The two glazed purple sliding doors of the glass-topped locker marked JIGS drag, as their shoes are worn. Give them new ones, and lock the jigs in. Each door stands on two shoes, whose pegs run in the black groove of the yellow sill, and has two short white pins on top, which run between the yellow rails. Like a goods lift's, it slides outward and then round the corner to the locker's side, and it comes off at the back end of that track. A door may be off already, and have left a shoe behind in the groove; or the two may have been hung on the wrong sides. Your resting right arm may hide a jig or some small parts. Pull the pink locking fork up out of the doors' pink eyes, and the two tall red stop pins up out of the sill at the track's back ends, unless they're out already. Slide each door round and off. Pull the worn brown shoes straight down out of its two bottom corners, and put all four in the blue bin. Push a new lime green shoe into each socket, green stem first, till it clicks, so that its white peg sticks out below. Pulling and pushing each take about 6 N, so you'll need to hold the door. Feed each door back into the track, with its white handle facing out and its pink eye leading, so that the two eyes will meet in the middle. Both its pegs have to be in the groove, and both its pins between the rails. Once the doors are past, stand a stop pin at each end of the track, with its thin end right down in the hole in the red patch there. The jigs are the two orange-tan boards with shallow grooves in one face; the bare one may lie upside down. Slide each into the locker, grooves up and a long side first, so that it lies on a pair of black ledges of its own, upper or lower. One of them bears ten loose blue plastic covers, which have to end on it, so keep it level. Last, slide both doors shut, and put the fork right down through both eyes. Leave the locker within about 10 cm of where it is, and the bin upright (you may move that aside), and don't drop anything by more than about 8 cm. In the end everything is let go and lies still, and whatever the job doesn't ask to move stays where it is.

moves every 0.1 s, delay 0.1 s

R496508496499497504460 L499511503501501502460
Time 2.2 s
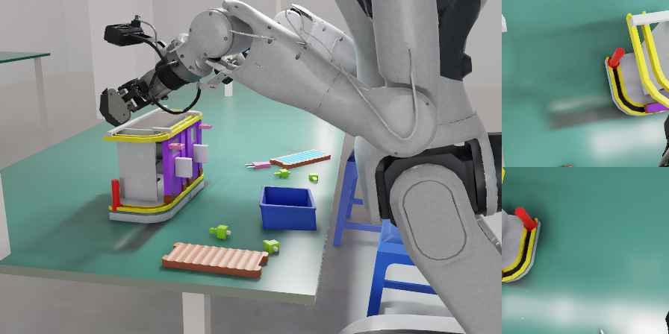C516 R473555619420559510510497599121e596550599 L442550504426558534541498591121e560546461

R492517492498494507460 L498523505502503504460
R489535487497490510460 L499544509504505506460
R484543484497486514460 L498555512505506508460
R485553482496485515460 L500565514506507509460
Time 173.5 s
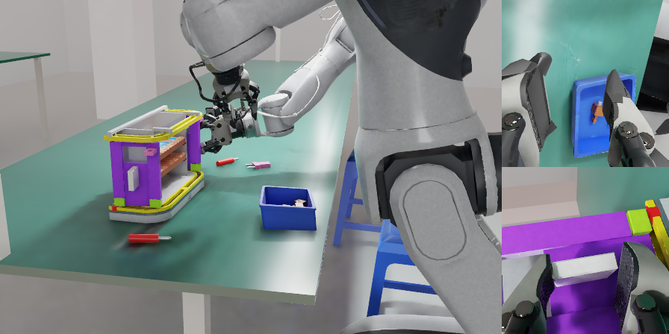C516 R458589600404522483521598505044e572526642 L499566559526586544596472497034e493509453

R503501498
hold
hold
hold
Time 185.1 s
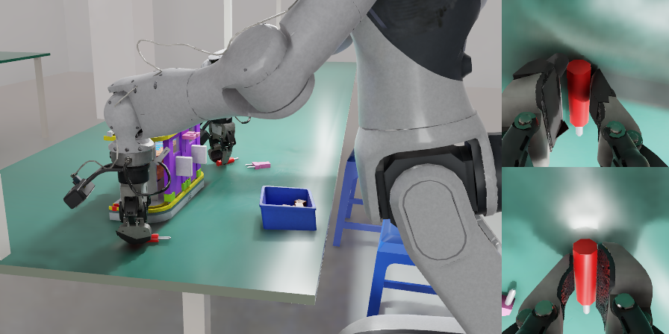C516 R481613627500600499429501571015e554521638 L446613499501600500498500600014e507526452

hold
R500490500 L500489500
R500480500 L500478500
R494470497496501506490 L496466503502502507490
R490466494493502511490 L494459506504505513490
R486476489488503517490 L494465511508509520490
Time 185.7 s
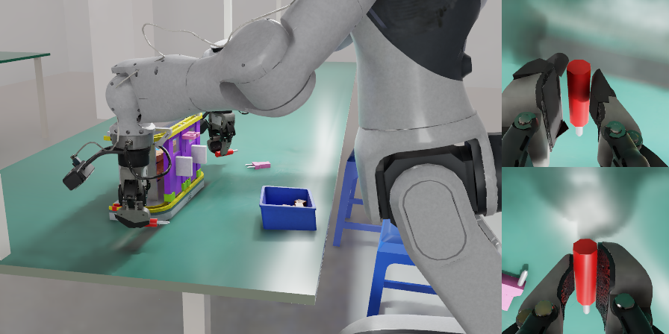C516 R479603625493600494430499572015e559519642 L445600501493600503502497600014e510525446

R483487484484503522490 L493473514510511526490
R485493484483504523490 L498481515511511527490
R486493484483505523490 L498485516511511528490
R486493483483505523490 L498489515510511527490
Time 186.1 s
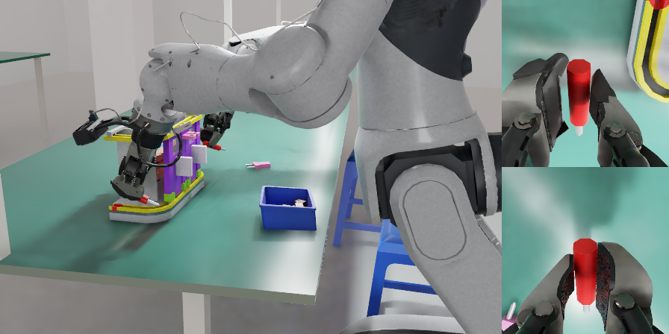C516 R470597617459587472435494576015e570519646 L440590508455587522521486597014e521527435

R487494482482504523490 L498491514510511527490
R487495482482504523490 L497493513511511527490
R486496484483505522490 L498496513510511527490
R485496482482505522490 L497499512510510527490
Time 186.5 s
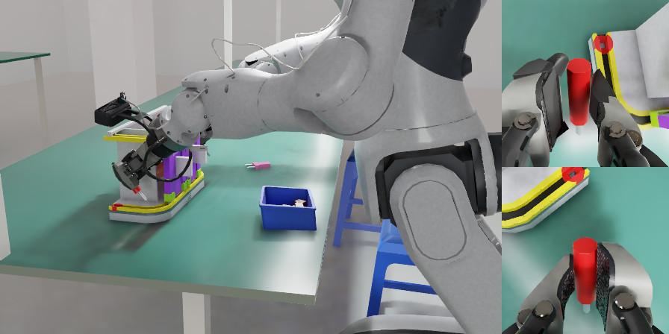C516 R463592610431557456442493581014e577523645 L437584515430556544544485589014e533530430

R484495480482504523490 L498501514510511526490
R484496480482504523490 L498507514510511526490
R483496480482505522490 L496509514510511527490e500519530
R480498479484504518490 L491512517508509523490e489519541
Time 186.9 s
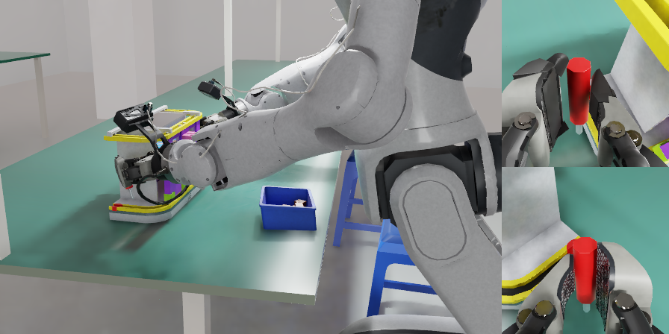C516 R456588603415517451449495586014e574532636 L437584522425516564564494577014e535535437

R476500478487503516490 L485513518507506519490
R475501481493502509490 L482508519504504511490
R478504484 L482506517501501503490
R488500493 L488500510
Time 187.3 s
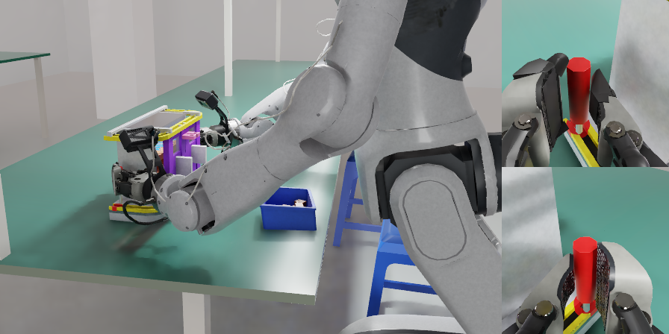C516 R447588596412500452453498588014e565538625 L430588529427499568568500573014e529539450

R496499498 L497499504
hold
hold
R501503500 L501503500499501499490
R501506500 L501506501499502498490
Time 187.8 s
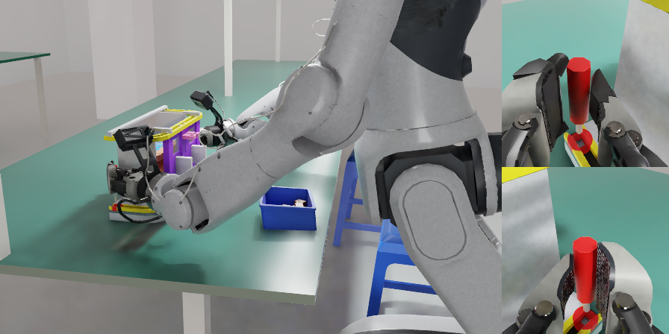C516 R446588596412499453453498588014e563538623 L430588530427500569569500573014e527540453

R501506499500501499490 L500506501
R501506499 L499505500
R501506499 L500506501
R500505500 L500504501
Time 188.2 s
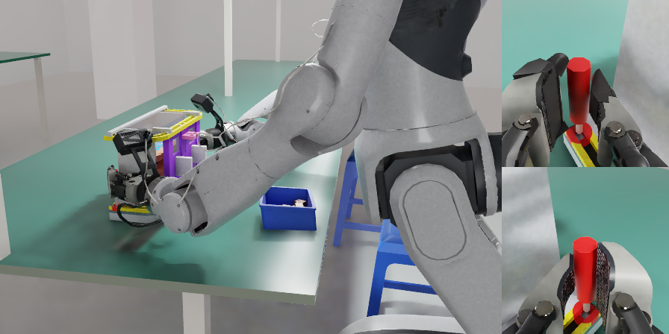C516 R447591596412500453453499588014e562539622 L430591530428501569569500572014e526539454

R500505499 L500504501
R500506499 L500505501
R500506499 L501505501
R500506499 L500505501
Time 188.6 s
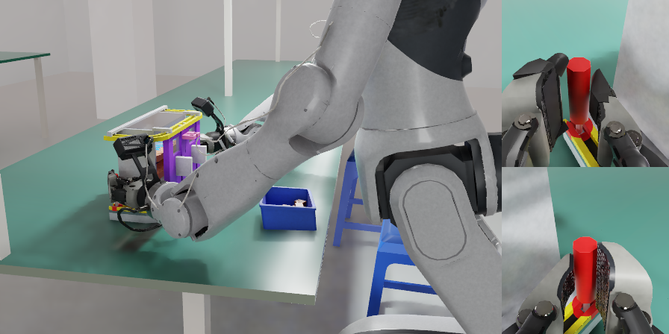C516 R446593595412500453453499588014e560539620 L430593530428501569569500572014e525540456

R500507500 L500506501
R500507500 L500505501
R500506500 L500505501
R500507500 L500506501
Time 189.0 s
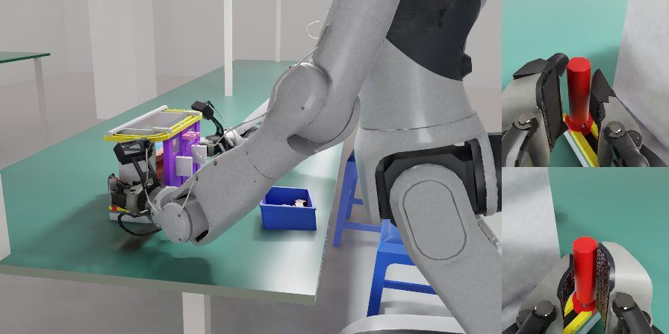C516 R446595595412500453453499588014e558539618 L430595530428501569569500572014e524540459

R500506500 L500504501
R500503500 L500502501
L501502501
R500500500 L500500500
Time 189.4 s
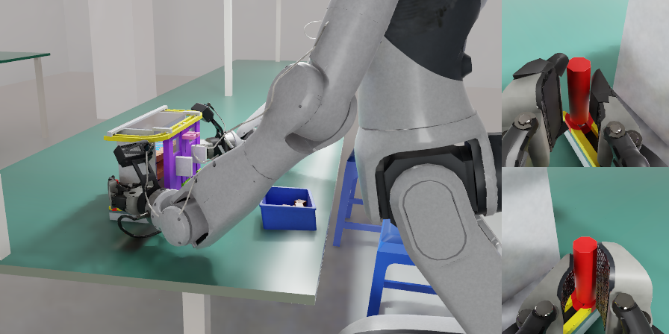C516 R446596595412500453453499588014e557539616 L429595530428500569569500572014e524540460

hold
hold
hold
hold
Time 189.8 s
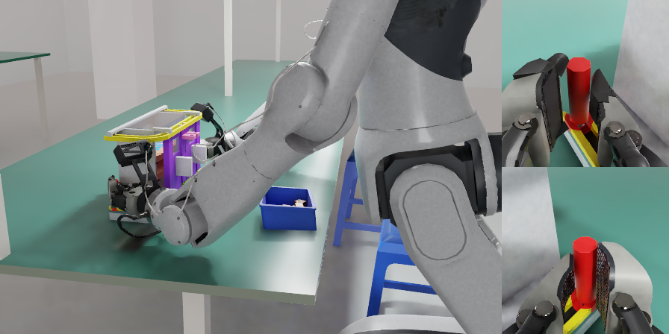C516 R446596595412500453453499588014e557539617 L429595530428501570570500572014e524540460

R501501500
R501502499
R501502499
hold
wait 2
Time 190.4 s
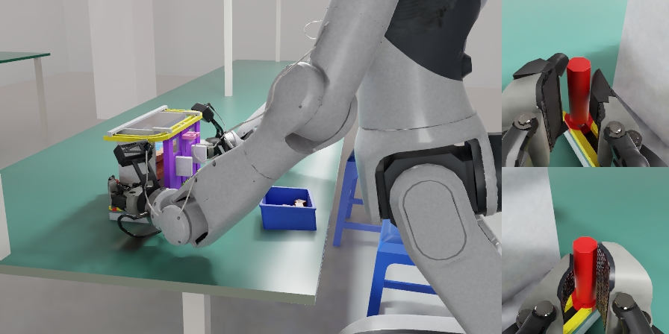C516 R446596595411499453453499589014e556539616 L429595530428501570570500572014e524540460

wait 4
R500502500500500500517 L500500500501500500517
R500502500500500500517 L500500500501500500517
R500501500500500500514 L500500501500500500514
R499497500 L499498501
R499498500
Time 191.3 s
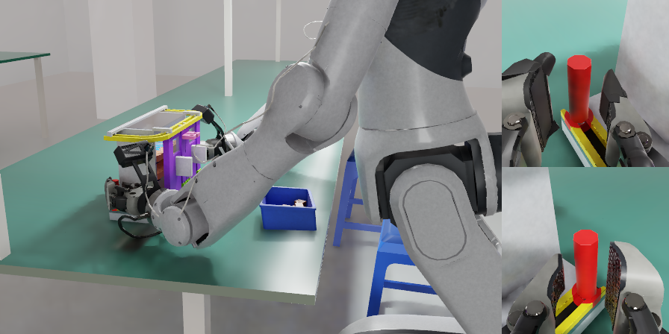C516 R447597595412500453453499588029e556539616 L430595530428501569569500572029e524540460

hold
hold
R509499504 L507500493
R519500509 L514500487
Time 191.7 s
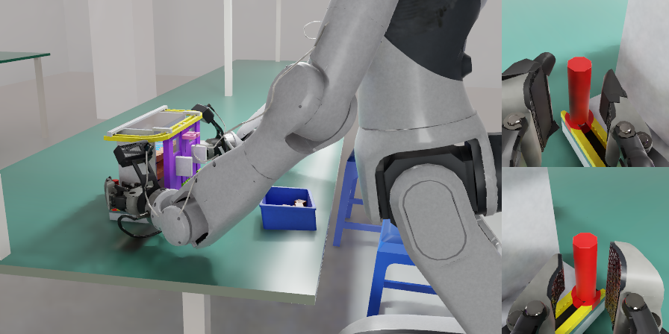C516 R448596596412499453453499588029e561539619 L431595528428500570570500572029e526540456

R528492514 L521496481
R531482513 L525488479
R539484516503501492518 L519483486
R547494520506503484518 L512484494
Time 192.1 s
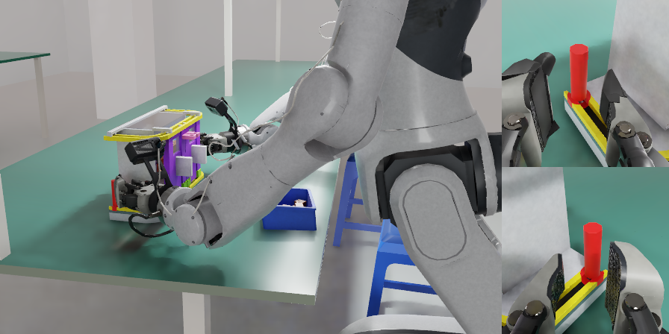C516 R458592600411505454454500589035e575536630 L438591522428501569569500572029e532539447

R556502525509504480512 L505489499
R561509526510504477500 L502497499
R563513527510504475500
R563512527510505475500e535452527
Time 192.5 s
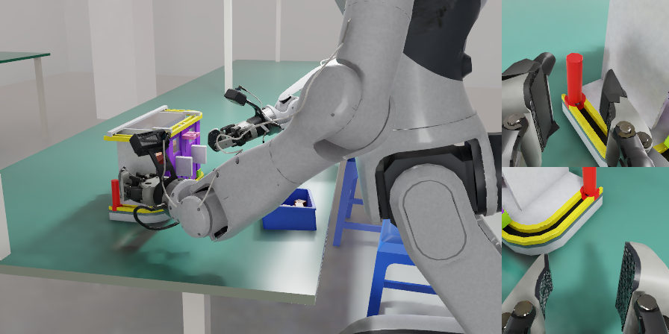C516 R481595610415539464462502592047e594522645 L439588522428500570570500572029e534538443

R562512527511505475500e527451523
R562512526511504475500
R556512524510504477500
R550512523509504479500
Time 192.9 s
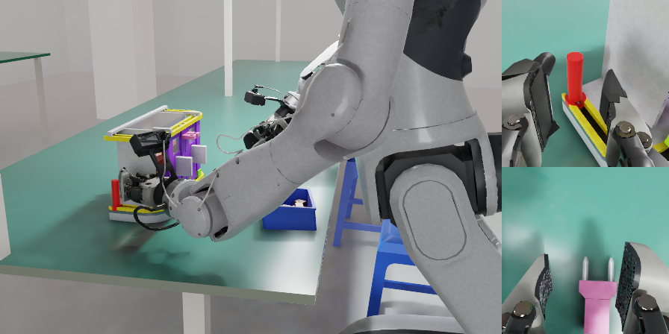C516 R505601620433571478470501595047e602506653 L439588522428501570570500572029e534538443

R528515512505502488500
R508518504502500496500
R501513500
R499505500
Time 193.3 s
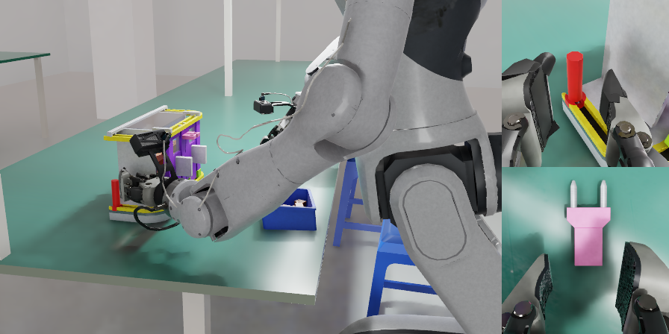C516 R512607623441579482471500596047e603502655 L439588522428501569569500572029e534538443

hold
hold
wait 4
R499503501
R498506500
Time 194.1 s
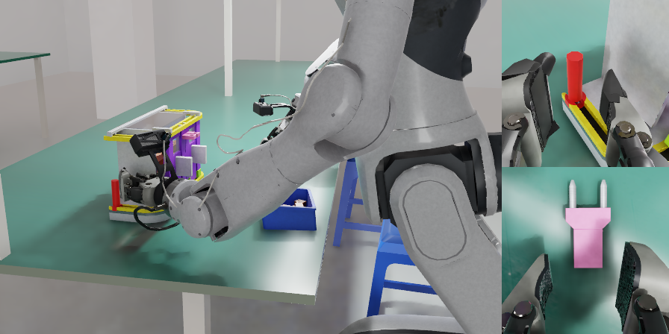C516 R512607624441578482471500596047e603503654 L439588522428501569569500572029e534538443

R498508500
R498505499
R498505500
R498506500
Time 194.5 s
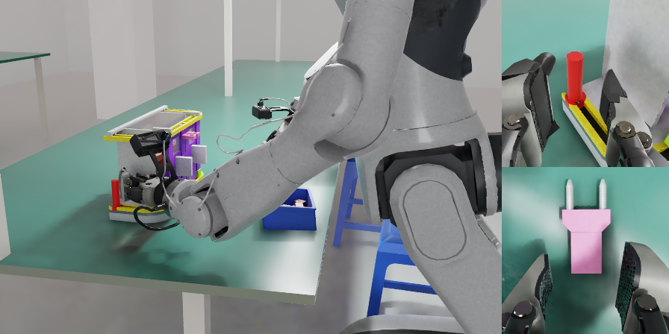C516 R511610624441578482471500596047e603506653 L439588522428501569569500572029e534538443

R498507500
R499504500
R499501500500500499460
R500501500500500499460
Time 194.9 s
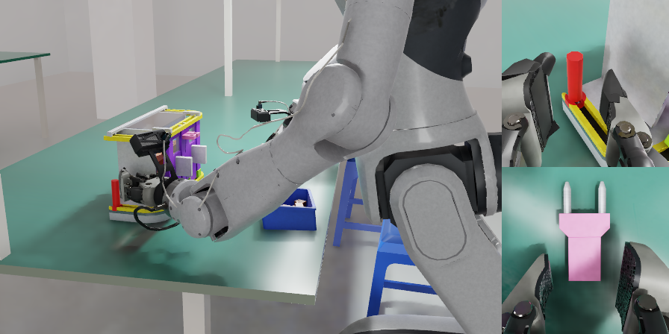C516 R510611624441579483471499596035e603507653 L439588522428501569569500572029e534538443

R501501499500500500465
R501501499500500500479
R501501500500500499479
R501501500500500499479
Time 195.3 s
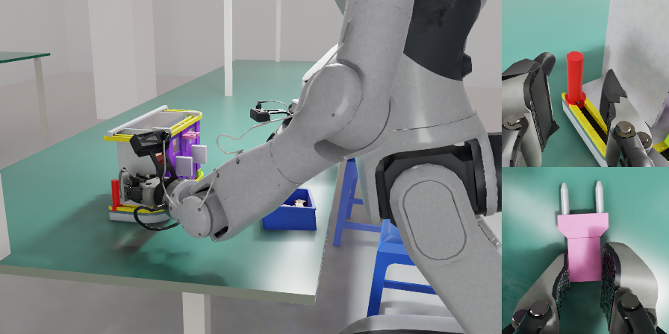C516 R510611624441579482471500596022e602507653 L439588522428501569569500572029e534538443

hold
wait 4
R501490500
R501478500
R494465494493498502490
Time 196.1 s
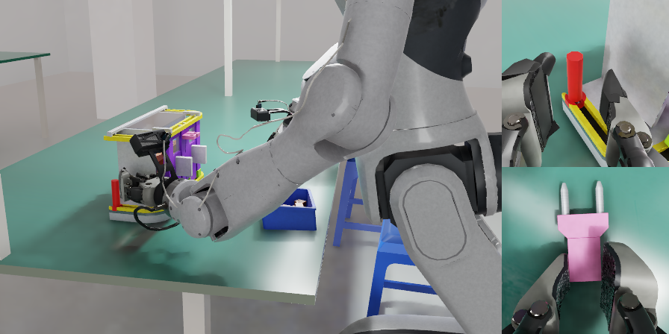C516 R511608623442580482472501596022e602505654 L439588522428501569569500572029e534538443

R490459489487495503490
R484463483479492503490
R479468477473491504490
R475470475470494503490
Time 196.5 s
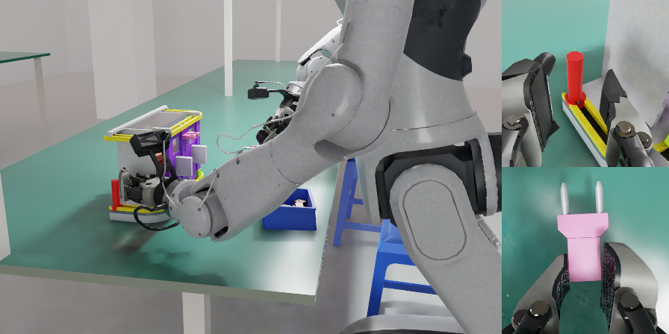C516 R507594614444568453461529587022e601501655 L439588522428501569569500572029e534538443

R475469471468495501490
R475465469466498499490
R475462469466501497490
R478458470465504494490
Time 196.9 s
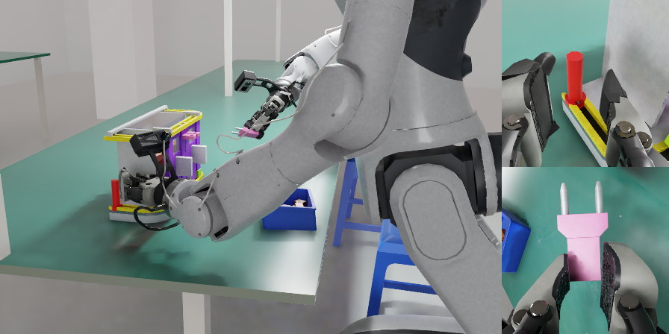C516 R498578600448534422462573557022e597511652 L439588522428501569569500572029e534538443

R481456472464507491490
R485453478465510487490
R488451482466512484490e509501498
R493449486467514482490e516491502
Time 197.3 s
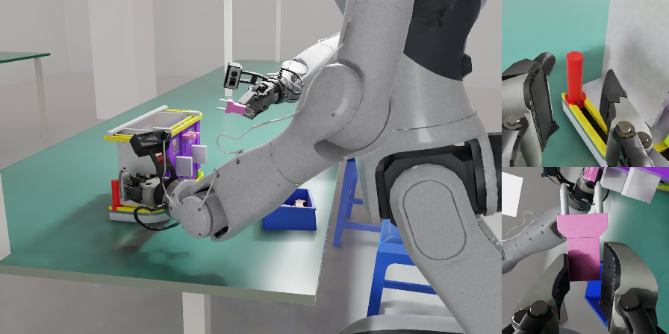C516 R492561592440507420482596521022e596513651 L439588522428501569569500572029e534538443

R495448490468516480490
R497453492469515478490
R498457492470514478490
R496471493471513475490
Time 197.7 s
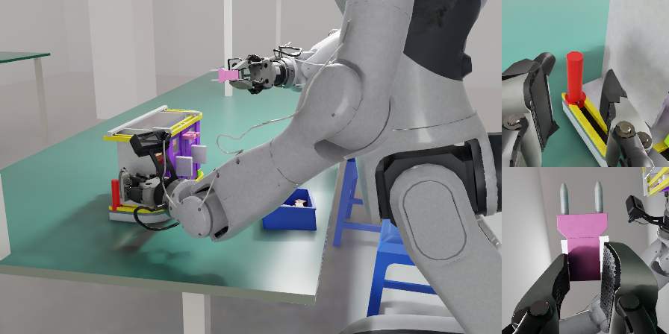C516 R489542590422494438513596474022e601507653 L439588522428501569569500572029e534538443

R495481493470512473490
R492496494472511471490
R490507493474510470490
R486514490478514471490
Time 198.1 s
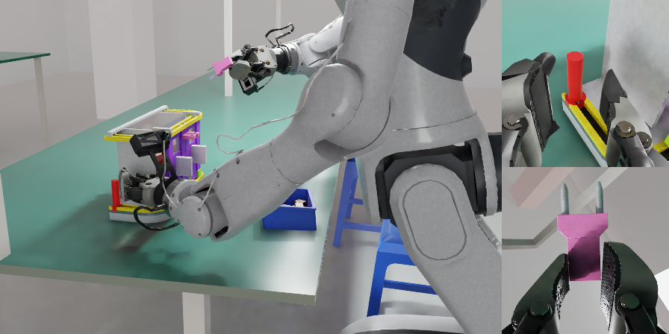C516 R484543588411512456542559431022e603507652 L439588522428501569569500572029e534538443

R484515485480516471490e500538483
R486513474482519474490e495556472
R486510469484522476490
R489508458484524479490
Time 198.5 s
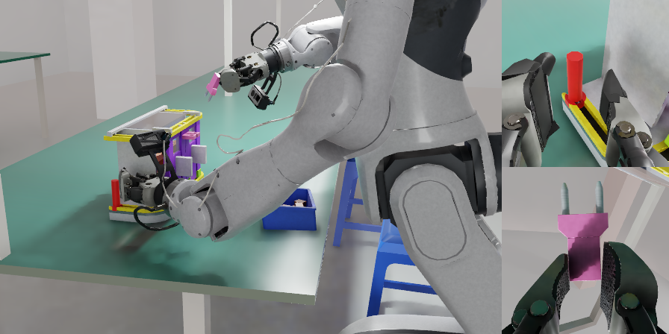C516 R480552582411538476536527411022e598522643 L439588522428501569569500572029e534538443

R489505454485526481490
R491505450484527484490
R489503452486529487490
R487505455488525489490e463534407
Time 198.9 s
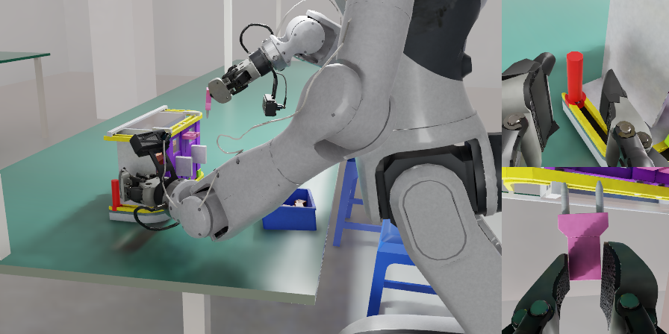C516 R477557569419559506497506400022e584544618 L439588522428501569569500572029e534538443

R483503457490521493490e477522404
R487506471492512495490
R489505481496503498490
R491502495e505502474
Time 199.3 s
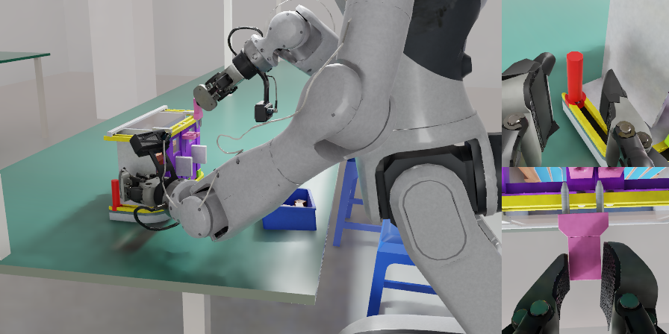C516 R472559556425565514480498402022e576551592 L439588522428501569569500572029e534538443

R493501497e511502471
R498503497
R498503498
R498501501e506500486
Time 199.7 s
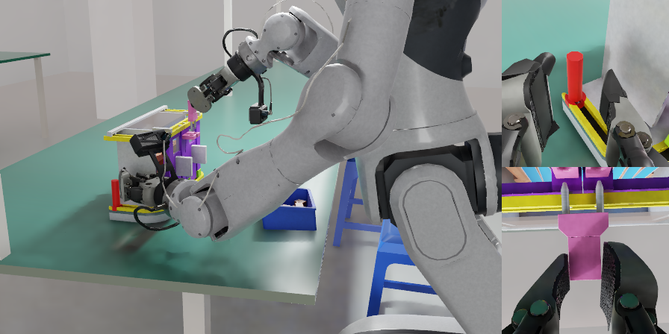C516 R470559555425564514479498402022e577551585 L439588522428501569569500572029e534538443

Re506500487
hold
hold
hold
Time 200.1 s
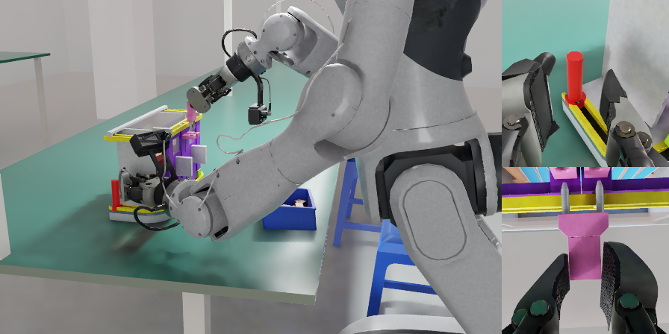C516 R470559555425564515479498402022e579551582 L439588522428501569569500572029e534538443

hold
R501502501500501501490
R502505500500502502490
R502508500e515499482
R502509499e516498479
R502507498
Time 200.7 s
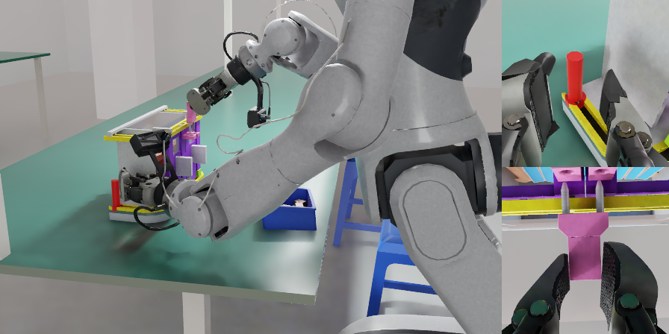C516 R470561555424563516478498403022e582551580 L439588522428501569569500572029e534538443

R501506499
R500506500
R501507500e506499491
R501507501e507499491
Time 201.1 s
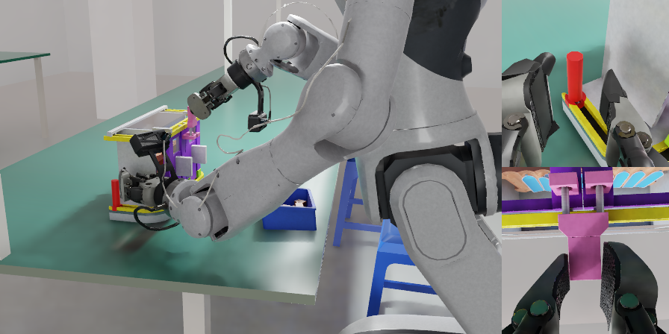C516 R470563555424563516478498403022e585551577 L439588522428501569569500572029e534538443

R501508500
R500507500
R500507500
R501507500
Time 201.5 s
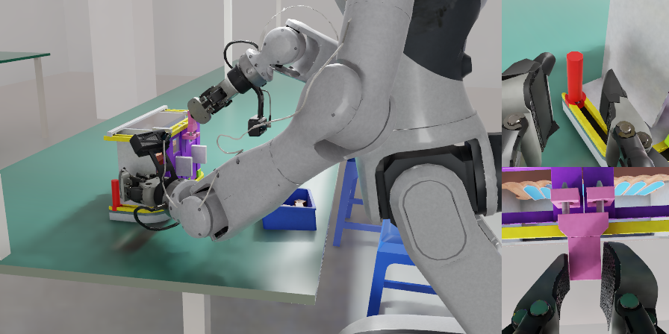C516 R470565555424563516477497403022e586551576 L439588522428501569569500572029e534538443

R501506500
R501504500
hold
hold
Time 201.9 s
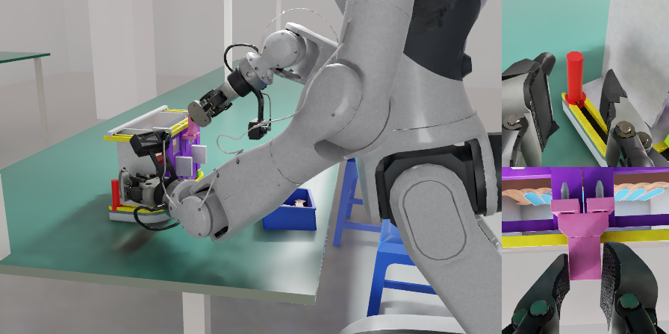C516 R470566555424563516477497403022e587551576 L439588522428501569569500572029e535538442

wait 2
R500501500500501500517 L503495494
R500500500500501499517 L506489488
R508494498498497500514 L509483478
R515485496495493502500 L511479474
